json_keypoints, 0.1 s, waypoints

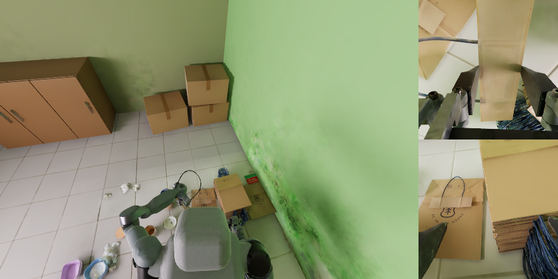R 305 -200 249, 81 13 -57, 15 -99 -2, 101. L 449 168 133, 6 3 -100, -67 74 -2, 44. Camera -73 -1 1545, 66 -4 -75, -4 -100 3
{"right": {"points": [207.9, -215.8, 317.4, 295.9, -139.6, 250.1, 314.0, -259.7, 247.4]}, "left": {"points": [442.3, 165.0, 253.0, 427.8, 191.8, 132.7, 470.3, 144.6, 133.8]}}

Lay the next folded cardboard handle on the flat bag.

{"left": {"points": [443.2, 132.3, 249.3, 432.2, 157.8, 129.2, 464.0, 111.6, 129.6]}}
